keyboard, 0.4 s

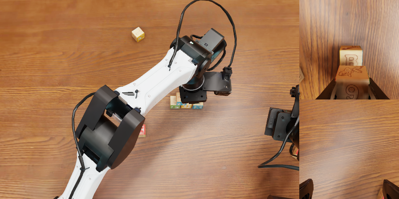R 320 752 229, 9 82 56, 99 0 -15, 72. L 110 834 319, 18 98 -2, 2 -2 -100, 30. Camera 907, -2 94 35, 100 2 0

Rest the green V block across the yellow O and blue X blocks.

L> f1 x13
